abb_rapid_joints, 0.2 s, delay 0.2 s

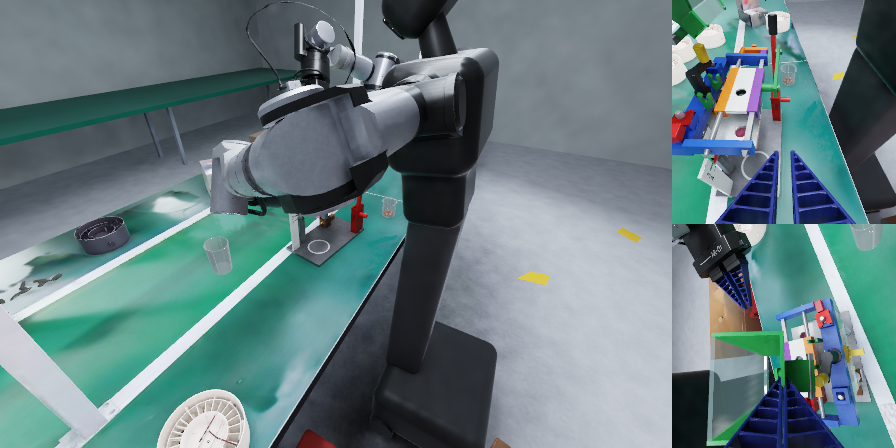R joints -84 -41 40 -84 -113 94 -90, 326 31 365, -30 58 -75, 82 -25 -52, 3. L joints 5 94 -11 -113 -28 -64 15, 220 194 266, -11 -88 -46, -99 11 2, 13. Camera -163 769 644, 41 -72 -56, -87 -50 0
T_ROB_R: MoveAbsJ [-84.4,-41.0,40.5,-84.4,-113.4,93.5,-89.5], vmax, fine, tool0;
T_ROB_R: g_MoveTo 3.3;
T_ROB_L: MoveAbsJ [5.3,94.2,-11.3,-113.2,-28.1,-63.7,15.3], vmax, fine, tool0;
T_ROB_L: g_MoveTo 13.4;

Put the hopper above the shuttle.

T_ROB_R: MoveAbsJ [-84.4,-37.7,44.9,-80.1,-114.7,91.5,-97.5], vmax, fine, tool0;
T_ROB_R: g_MoveTo 0.0;
T_ROB_L: g_MoveTo 12.3;
